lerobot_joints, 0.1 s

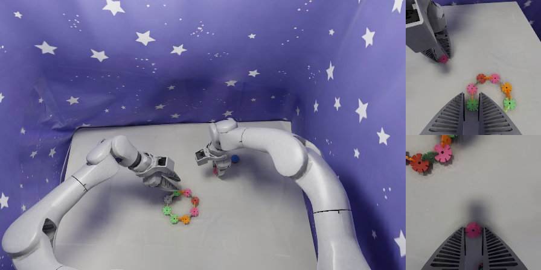R joints 48 0 -141 -68 58 -25 44, 529 -30 20, 0 0 -100, 96 28 0, 34. L joints -7 68 72 -109 -22 23 -65, 440 138 111, -6 -49 -87, -99 12 0, 28. Camera 20 60 1281, 47 -3 -88, -5 -100 0
{"right_j1.pos": 48.3, "right_j2.pos": -0.4, "right_j3.pos": -141.0, "right_j4.pos": -67.5, "right_j5.pos": 58.4, "right_j6.pos": -24.6, "right_j7.pos": 43.5, "right_grip.pos": 28, "left_j1.pos": -7.5, "left_j2.pos": 68.4, "left_j3.pos": 72.0, "left_j4.pos": -109.3, "left_j5.pos": -22.3, "left_j6.pos": 23.4, "left_j7.pos": -65.0, "left_grip.pos": 24}

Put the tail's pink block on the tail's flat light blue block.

{"right_j1.pos": 47.6, "right_j2.pos": -0.2, "right_j3.pos": -141.0, "right_j4.pos": -67.0, "right_j5.pos": 58.2, "right_j6.pos": -24.5, "right_j7.pos": 43.3, "right_grip.pos": 30, "left_j1.pos": -7.5, "left_j2.pos": 68.4, "left_j3.pos": 72.0, "left_j4.pos": -109.3, "left_j5.pos": -22.3, "left_j6.pos": 23.4, "left_j7.pos": -65.0, "left_grip.pos": 25}
